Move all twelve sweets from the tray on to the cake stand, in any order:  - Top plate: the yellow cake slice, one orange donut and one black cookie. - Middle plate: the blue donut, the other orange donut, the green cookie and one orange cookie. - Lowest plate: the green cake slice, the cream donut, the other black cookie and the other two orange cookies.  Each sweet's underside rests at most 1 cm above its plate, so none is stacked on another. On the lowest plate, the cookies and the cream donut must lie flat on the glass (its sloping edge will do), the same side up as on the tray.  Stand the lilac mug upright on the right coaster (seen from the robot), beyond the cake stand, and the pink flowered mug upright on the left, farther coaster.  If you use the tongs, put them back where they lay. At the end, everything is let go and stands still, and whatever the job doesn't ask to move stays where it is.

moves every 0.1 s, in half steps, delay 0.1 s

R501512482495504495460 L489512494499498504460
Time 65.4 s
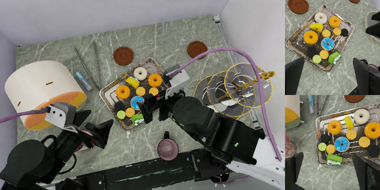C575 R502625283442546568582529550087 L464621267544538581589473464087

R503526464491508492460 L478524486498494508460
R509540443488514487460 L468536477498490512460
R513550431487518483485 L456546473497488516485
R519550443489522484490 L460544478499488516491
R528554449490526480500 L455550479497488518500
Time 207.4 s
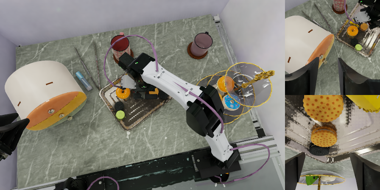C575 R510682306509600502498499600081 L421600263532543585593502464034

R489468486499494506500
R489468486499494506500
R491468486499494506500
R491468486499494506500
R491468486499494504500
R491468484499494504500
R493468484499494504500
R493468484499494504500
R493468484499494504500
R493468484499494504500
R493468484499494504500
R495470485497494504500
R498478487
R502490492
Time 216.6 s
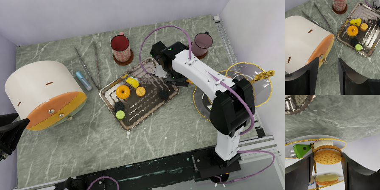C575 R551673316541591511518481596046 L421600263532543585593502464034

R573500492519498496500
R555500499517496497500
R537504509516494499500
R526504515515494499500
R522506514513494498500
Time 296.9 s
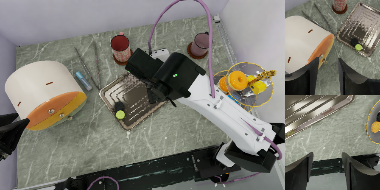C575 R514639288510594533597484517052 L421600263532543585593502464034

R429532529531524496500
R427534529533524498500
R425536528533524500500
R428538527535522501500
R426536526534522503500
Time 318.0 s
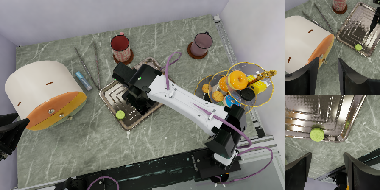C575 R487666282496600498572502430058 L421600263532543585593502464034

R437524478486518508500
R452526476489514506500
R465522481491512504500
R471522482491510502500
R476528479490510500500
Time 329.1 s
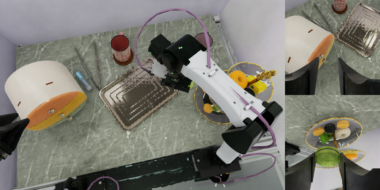C575 R541649302523597510528483595040 L421600263532543585593502464034

R579454522503438484500
R591476514507452487500
R596494509508466491500
R591508504509478494500
R572506508511484496500
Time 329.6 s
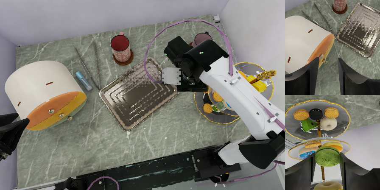C575 R555647301526596514501486599040 L421600263532543585593502464034

R551512512511488498500
R538516512511490498500
R533518510511492498500
R531514508511494498500
R527506507512496500500
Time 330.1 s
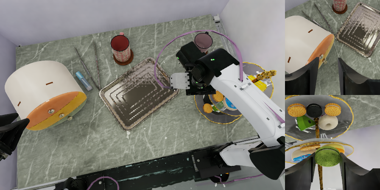C575 R562652301526595514496486599040 L421600263532543585593502464034

R527500507512496500500
R527500505511498498500
R526502505511498498500
R526504503509498498500
R524500503509498498500
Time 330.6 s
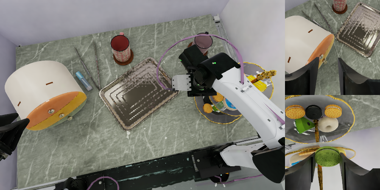C575 R564656301526595515495486599040 L421600263532543585593502464034

R522492504511498498500
R519488506511498498500
R518488503509498498500
R518488503509498498500
R520488502509498498500
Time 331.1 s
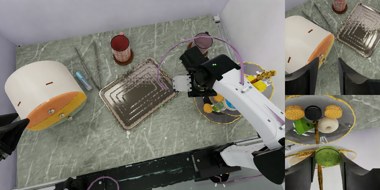C575 R565657301526595516495485599040 L421600263532543585593502464034

R520488502509498498500
R518488501509500498500
R518488501507500497500
R518488501507500497500
R520488502507500497500
R518488503507500497500
R518488503507500497500
R518488503509500498500
R518488503509500498500
R518488503509500498500
R518488501507500497500
R518488501507500497500
R516490501507500497500
R514492501
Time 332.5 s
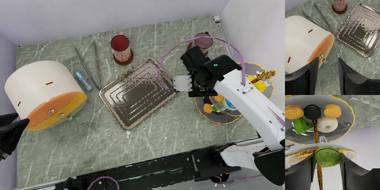C575 R565657301525595517495484599040 L421600263532543585593502464034

R514492501
R514492501
R514492501
R514492501
R514492501
R514492501
R512492500
R506494501
hold
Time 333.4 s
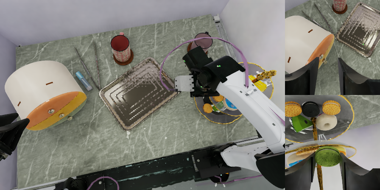C575 R567656301526595519495482598040 L421600263532543585593502464034

hold
hold
R500502500500498500514
R500502500500498500514
R500500500498500500511
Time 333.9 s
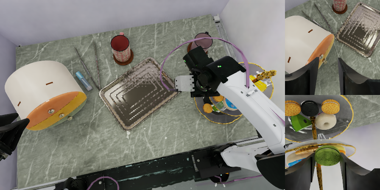C575 R567656301526594519494481598046 L421600263532543585593502464034

hold
R489478502
R478456506
R448432514
R423424518
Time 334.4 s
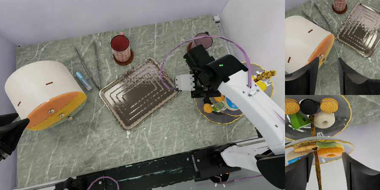C575 R566652302526594521494480598052 L421600263532543585593502464034

R405452506492500498500
R404480489488502498500
R416498480485504495500
R418510472486506497500
R413518467486506499500
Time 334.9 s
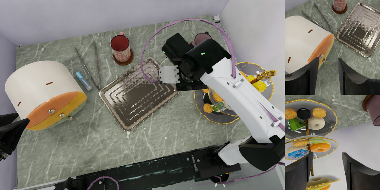C575 R549643306524594523490479597052 L421600263532543585593502464034

R412526458485506501500
R407530455487504504500
R407532455489506506500
R407532453491506506500
R405532455492506509500
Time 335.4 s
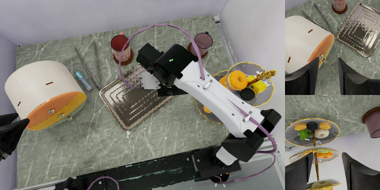C575 R533646301523595520489482598052 L421600263532543585593502464034

R405532455494508509500
R403532455494508509500
R403530456498508510500
R403532456498508510500
R405532455500510510500
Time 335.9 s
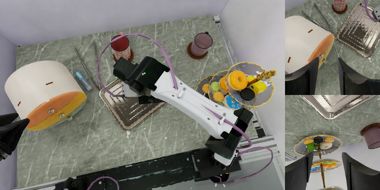C575 R515650295518596522489480597052 L421600263532543585593502464034

R405532455500510512500
R405534455502510513500
R411532456502510513500
R429528466500510510500
R439526470502510509500
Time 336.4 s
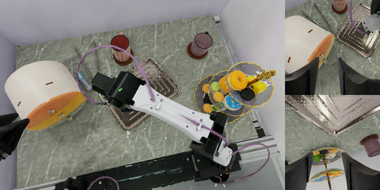C575 R499654289512596525491475597052 L421600263532543585593502464034

R448524474502510509500
R450524476502510509500
R452524476503508507500
R457522479501508504500
R465520483502506502500
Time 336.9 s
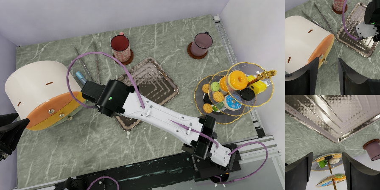C575 R491656286509596527496473596052 L421600263532543585593502464034

R469518484502506502500
R472518484
R472516484502504502500
R475518483
R483518484
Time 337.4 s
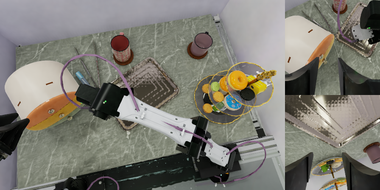C575 R487657285506596529498471596052 L421600263532543585593502464034

R486516487
R490516490
R490514490
R490514490
R490514490
R490514490
R490514490
R490514490
R492514490
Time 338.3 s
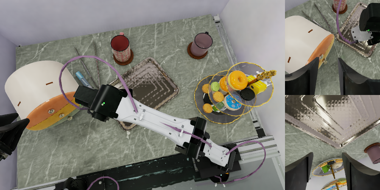C575 R485658284505596529499471596052 L421600263532543585593502464034

R496510491
R495508493
R495508493
R495508493
R495508493
R495508493
R495508493
R495508493
R497508493
R497510493
R497510493
R497510493
R497510493
R497510493
R497510493
R497508493
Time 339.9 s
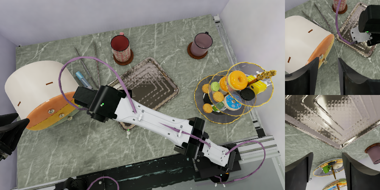C575 R485658284506596529499471596052 L421600263532543585593502464034

R499506496
hold
hold
hold
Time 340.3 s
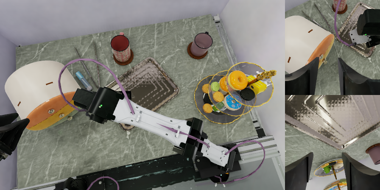C575 R484659283506596529499471596052 L421600263532543585593502464034

done
